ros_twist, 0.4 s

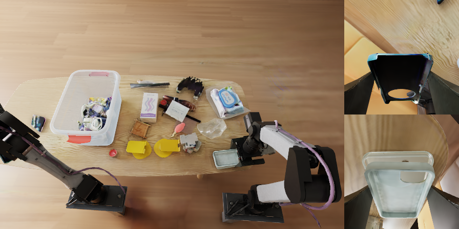R 194 -260 16, -1 0 -100, -98 -21 2, 76. L 177 685 196, 9 17 -98, 72 -69 -5, 77. Camera -137 3 865, 54 3 -84, 6 -100 0

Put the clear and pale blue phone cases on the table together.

right_twist: {linear: {x: 0.001, y: -0.002, z: -0.002}, angular: {x: -0.01, y: 0.00, z: 0.00}}
right_gripper: {position: 0.066}
left_twist: {linear: {x: 0.033, y: -0.087, z: 0.086}, angular: {x: 0.05, y: -0.26, z: 0.11}}
left_gripper: {position: 0.066}
